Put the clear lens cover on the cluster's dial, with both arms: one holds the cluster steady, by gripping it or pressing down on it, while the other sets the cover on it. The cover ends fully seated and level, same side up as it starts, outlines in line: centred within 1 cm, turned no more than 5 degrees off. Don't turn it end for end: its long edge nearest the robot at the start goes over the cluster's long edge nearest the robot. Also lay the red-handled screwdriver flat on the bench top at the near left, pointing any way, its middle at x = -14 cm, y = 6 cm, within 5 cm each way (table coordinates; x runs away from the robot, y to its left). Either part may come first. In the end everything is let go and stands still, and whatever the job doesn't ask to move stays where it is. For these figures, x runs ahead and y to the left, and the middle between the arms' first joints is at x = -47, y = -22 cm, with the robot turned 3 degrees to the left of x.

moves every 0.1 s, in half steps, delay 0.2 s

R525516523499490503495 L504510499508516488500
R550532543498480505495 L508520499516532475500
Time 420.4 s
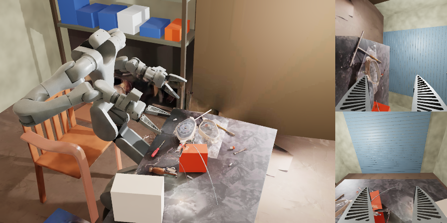C535 R497733556588538472468504405118e348718546 L524761680588534466532406488119e366728729

R561532550498476505494 L507526491519540471500e554500616
R564530551498476505494 L504526488520540473500e564502609
R564530551498476505494 L504528488520540473495
R564530551498474505494 L505530492519540471495
R564532551497476503494 L508530493519540471494
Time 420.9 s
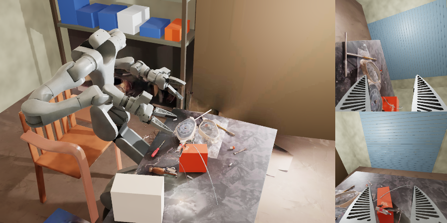C535 R510744569589544489487502401107e359713539 L526766680581520444501405468117e377729748

R564532551495476504494 L509528495520540473500
R560532557496474506494 L509526497520538473500
R576508555494472500494e597550474 L509526497519538471500
R587506561493470503494e628608493 L510524498521538471495
R597508577492466507494e661636513 L513524500521538471495
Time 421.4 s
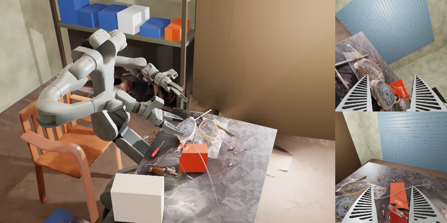C535 R519757581586550504504502400095e375714534 L527773679561512422464417458111e397732763

R604508602489462517494e715640527 L515522501519538470500
R606508629486460525494e762616539 L515522501519538470500
R601508650481458530494e789576548 L516520503520538469500
R595504659478456534494e795526552 L518518502520538469500
R586496651476456532494e779478556 L518518504520536469495
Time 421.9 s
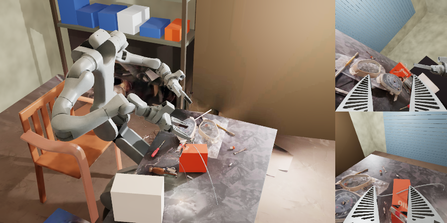C535 R529769586577563511511503401083e397729538 L528780679534515407430438464105e422731770

R577494631473460531494e746444560 L519518506520536467495
R569492600476470528494e700426562 L520518503520536467494
R563488572482480522494 L523514504520536467500e609462494
R548504559487486522494 L523512504520536467500e607454490
R536520561490486525494 L526512512522538466500
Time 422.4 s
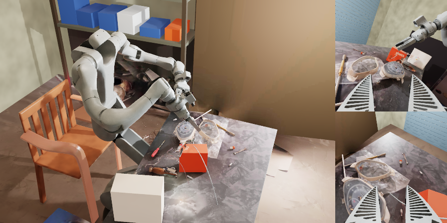C535 R542777612551584516536496407071e443725551 L529787678506526404408463484097e447726770

R530532553490486525494e586430577 L524512508520538467500
R526542548488486526494e577430587 L534504511518536463500
R531538527487488522494 L542498514520536461495
R520548525489486523494 L547492510519536459495
R507562523490486525494 L550490507518540457494
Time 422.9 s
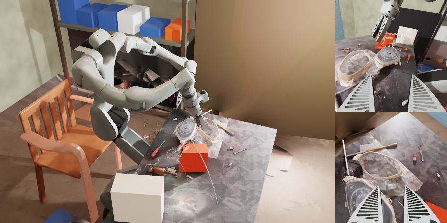C535 R549789624528595512547497412059e464712572 L528797679482543411402486513094e473713763

R513560519488488526494e534442654 L552488502517542455500e578448456
R511534513491492516494e521456618 L549478499511528466500e547462472
R524502508493496505494e512468579 L546466491501510480500
R524482508497498499494e504480539 L518484496
R517486504499498496494
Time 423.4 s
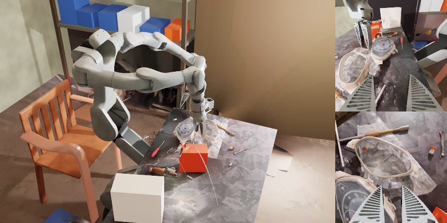C535 R548802627510599508554501416047e471704593 L535797680474557422407506536088e488704756

R510494498499498496494
R505496502502500499494
R502496506502500499494
R506496500499500498494
R501498504500500500496
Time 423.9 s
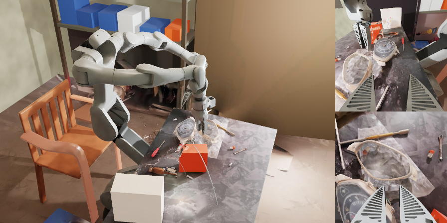C535 R550801627512599507554500416035e471702597 L535797680474557422407506536088e488704756

hold
hold
R500500496
hold
hold
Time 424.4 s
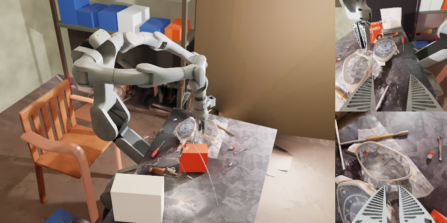C535 R550800627512599507554500416032e471703597 L535797680474558422407506536088e488704756

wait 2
R499524503500500500494
R498548505500500500494
R496554506
R495546508
R496538508
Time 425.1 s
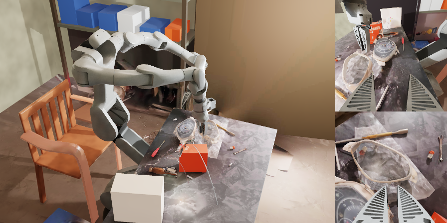C535 R550806627512599507554499416026e471705599 L535797680474558422407506536088e488704756

R498534507
R498532507
R499530509
R498522507
R496512506
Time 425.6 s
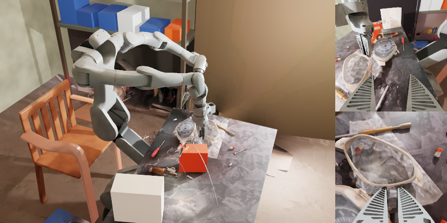C535 R551813628512599507554499416026e469709604 L535797680474558422407506536088e488704756

R495506504e500502496
R496506501e501500491
R508494504
R504496505
hold
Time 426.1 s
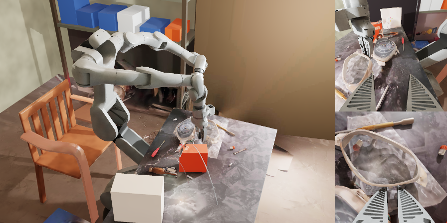C535 R550815628512599507554499416026e468711606 L535797680474558422407506536088e488704756

hold
hold
hold
hold
hold
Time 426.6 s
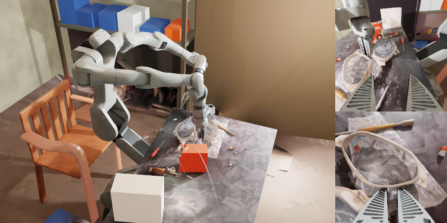C535 R550815628512599507554500416026e468711606 L535797680474558422407506536088e488704756

R500500500500498500494
R500500500500498500494
R500500500500500500488
R499500498500500500489
R500500500500500500492
